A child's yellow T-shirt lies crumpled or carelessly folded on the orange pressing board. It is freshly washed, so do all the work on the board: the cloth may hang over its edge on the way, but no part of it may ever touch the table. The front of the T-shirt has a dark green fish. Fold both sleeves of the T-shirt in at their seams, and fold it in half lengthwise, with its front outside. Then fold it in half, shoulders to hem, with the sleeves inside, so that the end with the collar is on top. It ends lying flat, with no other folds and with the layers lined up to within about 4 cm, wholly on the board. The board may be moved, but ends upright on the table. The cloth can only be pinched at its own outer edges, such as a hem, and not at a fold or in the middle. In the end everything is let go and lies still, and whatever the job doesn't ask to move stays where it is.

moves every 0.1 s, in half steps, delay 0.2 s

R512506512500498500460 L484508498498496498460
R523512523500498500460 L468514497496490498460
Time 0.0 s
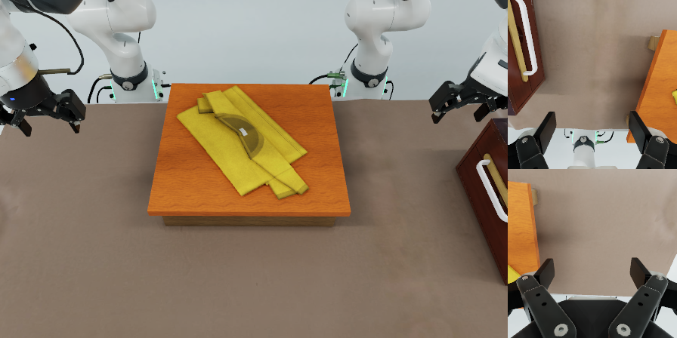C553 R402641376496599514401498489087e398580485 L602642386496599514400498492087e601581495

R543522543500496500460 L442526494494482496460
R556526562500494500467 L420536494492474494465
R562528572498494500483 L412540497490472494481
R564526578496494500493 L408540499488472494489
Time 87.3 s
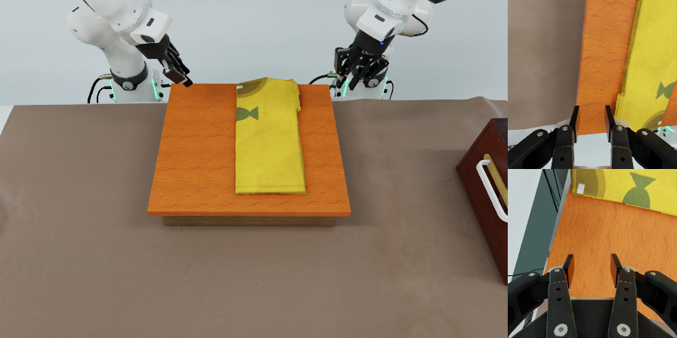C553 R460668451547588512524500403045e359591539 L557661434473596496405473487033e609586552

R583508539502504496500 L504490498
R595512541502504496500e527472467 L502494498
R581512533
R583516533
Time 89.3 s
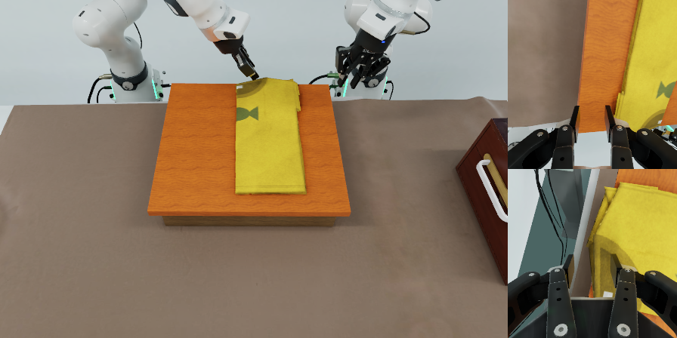C553 R501681471548587511523499403045e377579520 L558660434474597497404474487033e608586551

R526518507
R524520507
R522518505
R520514505
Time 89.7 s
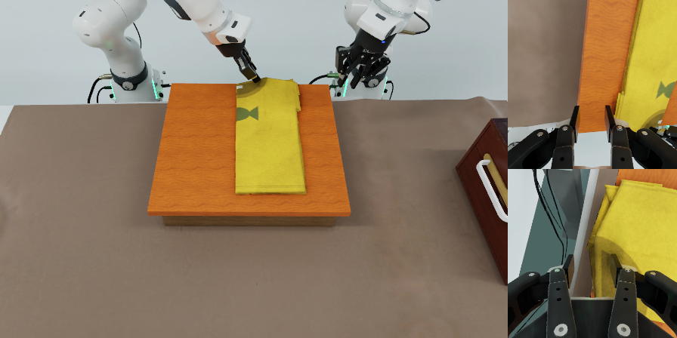C553 R502683472548587511522500402045e380578519 L558660434474597497404474487033e608586551

R518510505
R518506505
R518504507
R516502504e518498501
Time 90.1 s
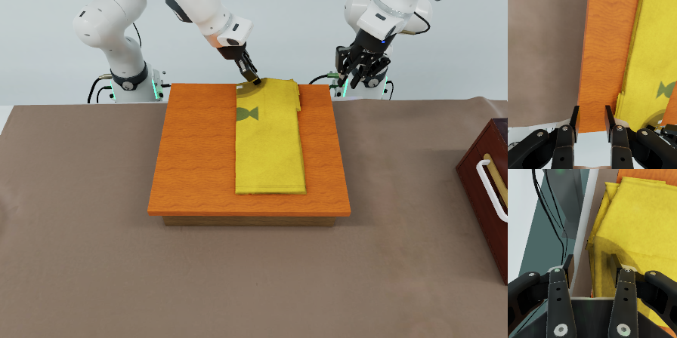C553 R503685472548587511522500402045e381578518 L558660434474597497404474487033e608586551

R512502502
R510500500
R506498496
R502498494
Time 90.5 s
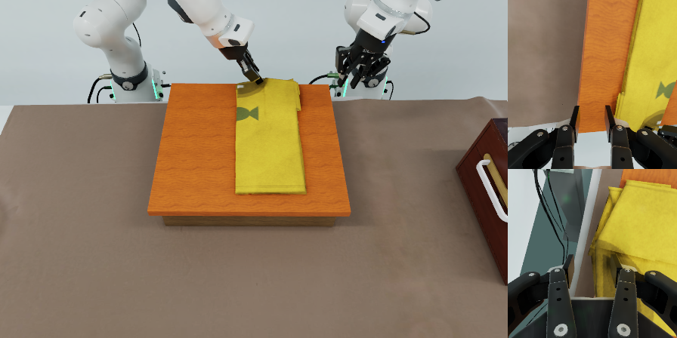C553 R504686473549586512522501403045e382577517 L558660434474597497404474487033e608586551

R498498494
R496500498
R496500500
R498500504
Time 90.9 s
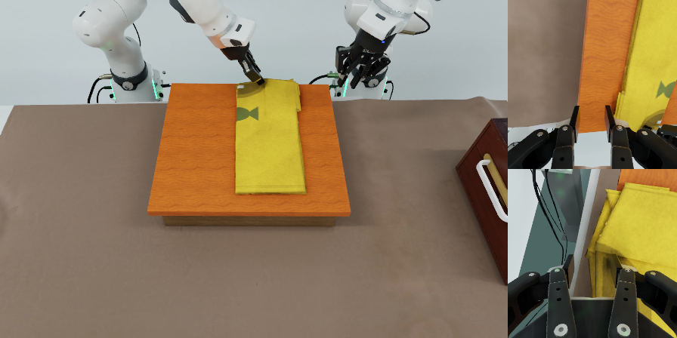C553 R505686472549586511522500402045e384577517 L558660434474597497404474487033e608586551

R498500504
R498500504
R498500504
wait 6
R498498500500500500460
R498498500500500500460
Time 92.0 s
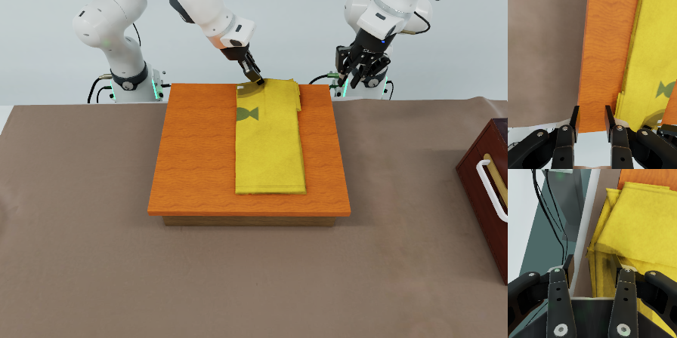C553 R505686472549587511522500402045e384577518 L558660434474597497404474487033e608586552

R498498500500500500460
R498500502500500500469
R494502502500500500484
R496502500498500500488
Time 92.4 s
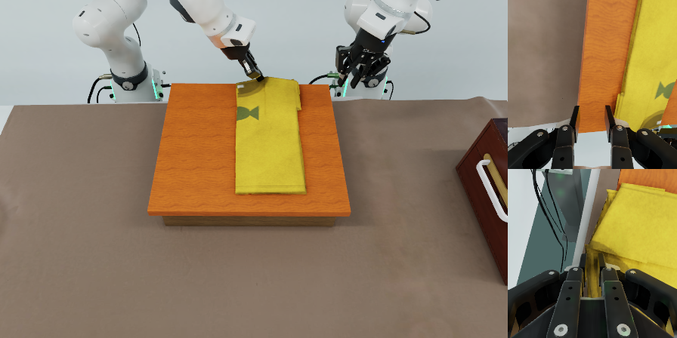C553 R505685472549586511522500402014e384577518 L558660434474597497404474487033e608586552

R496502500498500500488
R496502500498500500488
hold
hold
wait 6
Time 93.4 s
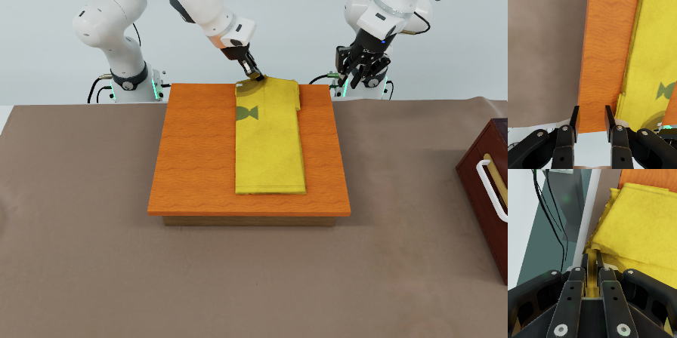C553 R505686472549587511522500403012e384577518 L558660434474597497404474487033e608586552

hold
R498484496502502496490
R498468494502502492490
R500432484504506484490
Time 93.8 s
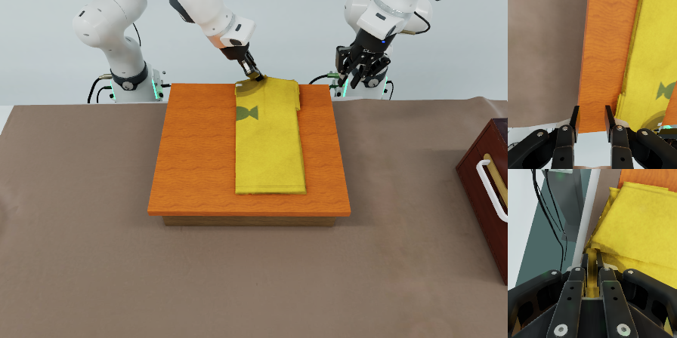C553 R505686472549586511522500402012e383577518 L558660434474597497404474487033e608586552

R503400474507510476490
R505378456511516472490
R504370444515520472490
R506372430517518477490
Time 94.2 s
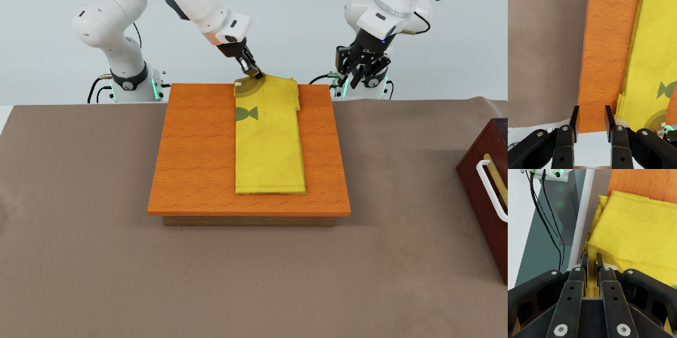C553 R504679469554584509518498402012e379578519 L558660434474597497404474487033e608586552

R508378420519516483490
R515382412518512489490
R517388406518508495490
R517392400516506498490
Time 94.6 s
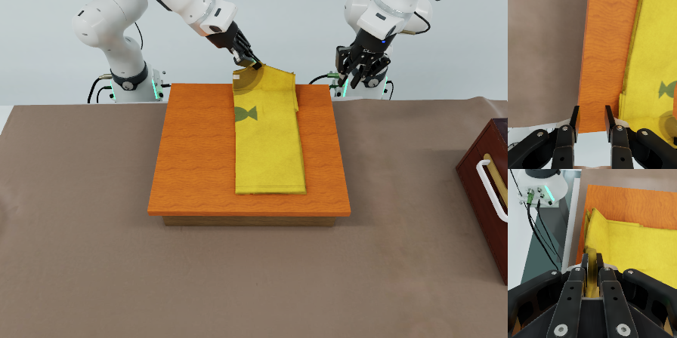C553 R503662458565576508510502400012e372580522 L558660434474597497404474487033e608586552

R519398395516506502490
R521404389516504506490
R526410385516504506490
R526416381520504509490
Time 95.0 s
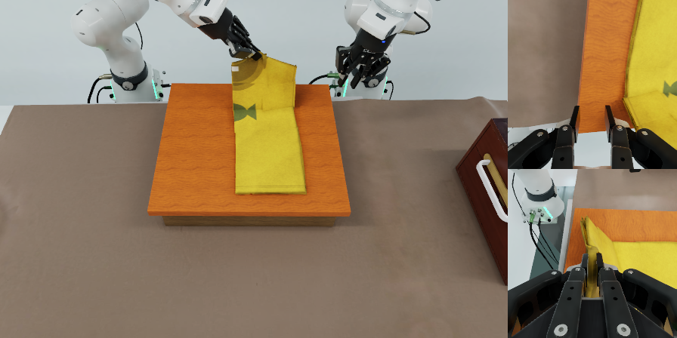C553 R503647448568573510508507401012e374580522 L558660434474597497404474487033e608586552

R526422379524504509490
R524440377534502509490
R524454375542500511490
R525476401534500509490
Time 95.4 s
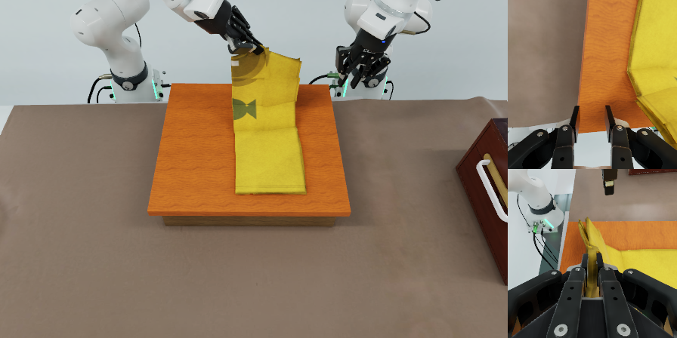C553 R503633433568571517508516402012e382578514 L558660434474597497404474487033e608586552

R529500401536500507490
R533522403540498507490
R528522421534498505490
R525536413528500505490
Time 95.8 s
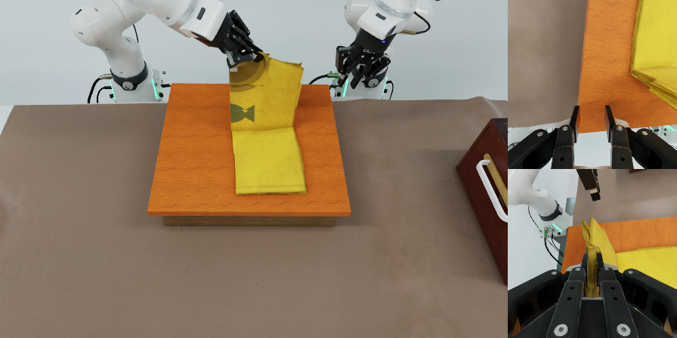C553 R503631423566569528508531405012e392576504 L558660434474597497404474487033e608586552

R525548411522500505490
R522546421518498503490
R519554419516498502490
R519560415514498502490
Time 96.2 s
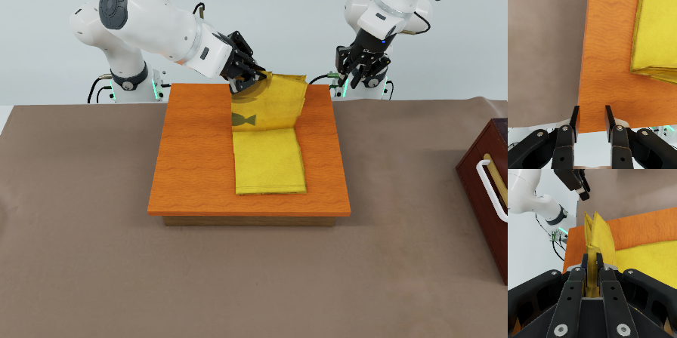C553 R504636413566566537506544411012e403578493 L558660434474597497404474487033e608586552

R518558421512498502490
R519564419512496502490
R519566417514496502490
R516562420512496502490
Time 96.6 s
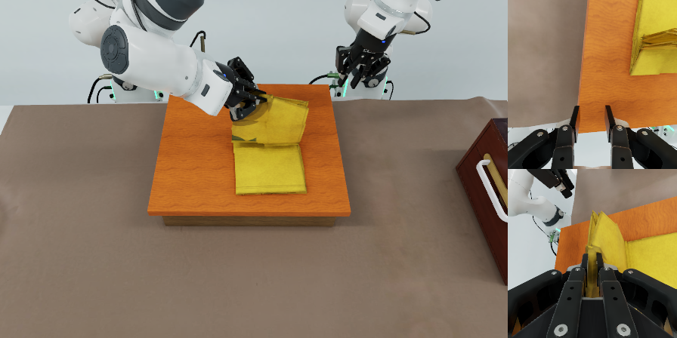C553 R505645404566564541505550413012e411582485 L558660434474597497404474487033e608586552

R517568416512498502490
R517570416514498502490
R516564424512496502490
R516570424516498504490
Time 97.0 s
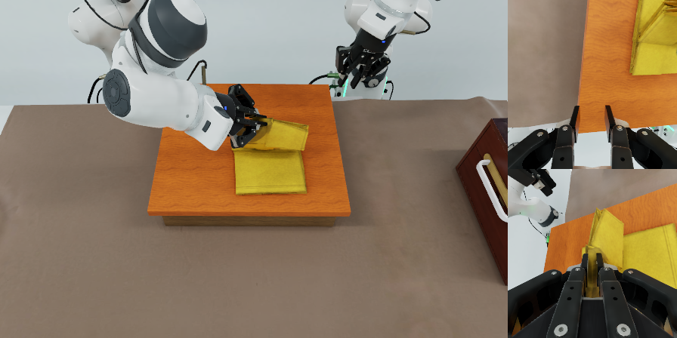C553 R505655394566561544504555417012e419588474 L558660434474597497404474487033e608586552

R518574423520498505490
R518558441516498504490
R518558445522500507490
R520558451526504509490
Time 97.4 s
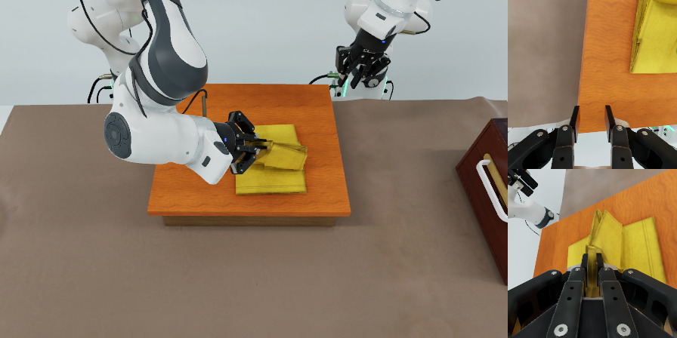C553 R505663386566559546503560420012e423595466 L558660434474597497404474487033e608586552

R521546461524504509490
R519542467522504509490
R517528477516500506522
R516516485512500504522
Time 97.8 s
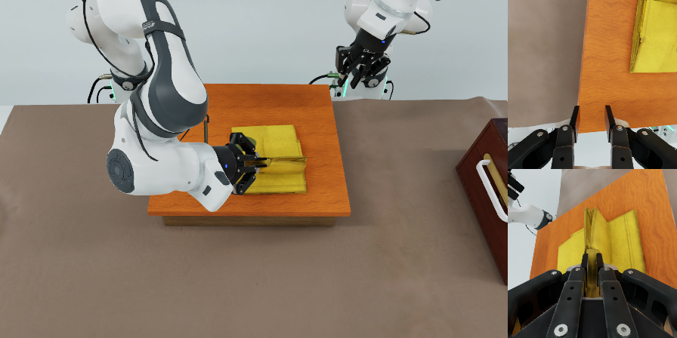C553 R505670380566557550500566425012e426602458 L558660434474597497404474487033e608586552

R514510488508498504522
R516508492508498504514
R514508494508498504500
R514510494508498504500
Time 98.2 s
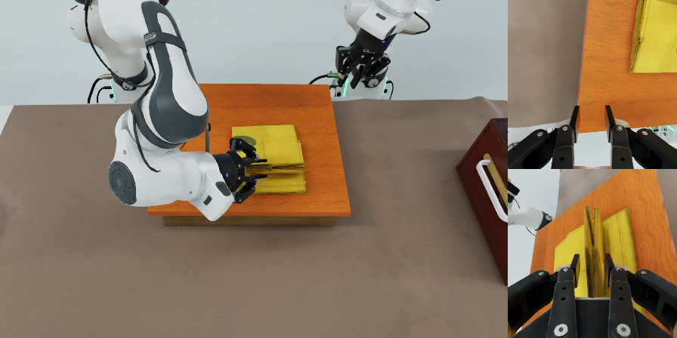C553 R506672379566556551499568427032e427606455 L558660434474597497404474487033e608586552

R512512492506498502500
R510506490
R508498492
R506492494
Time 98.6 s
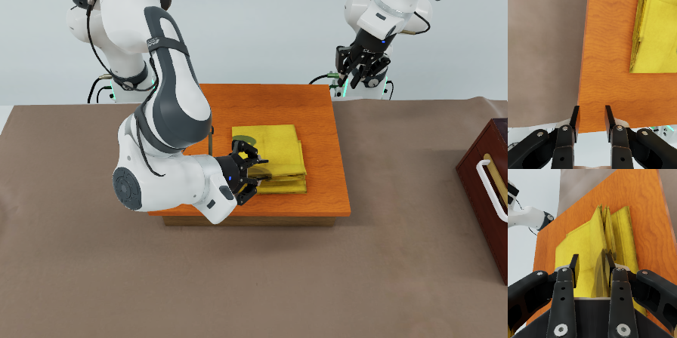C553 R506673379564555553498571429033e428608454 L558660434474597497404474487033e608586552

R504488498
R502488502
R498490502
R494494502
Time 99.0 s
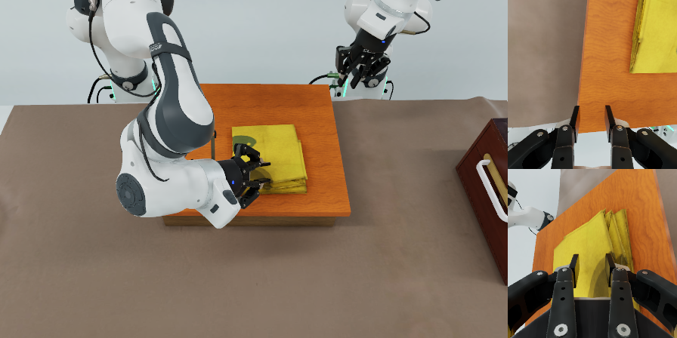C553 R508673377564555553498571429033e428610452 L558660434474597497404474487033e608586552

R478474491
R463454481498502502500
R437448478494502506500
R417450481488502512500
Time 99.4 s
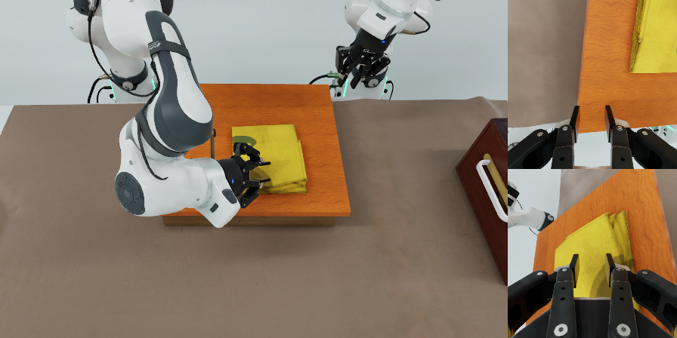C553 R507672377564555553498571429033e428610452 L558660434474597497404474487033e608586552

R408462491484502515500
R400472503479502519500
R395482515477500521500
R391492525475500521500
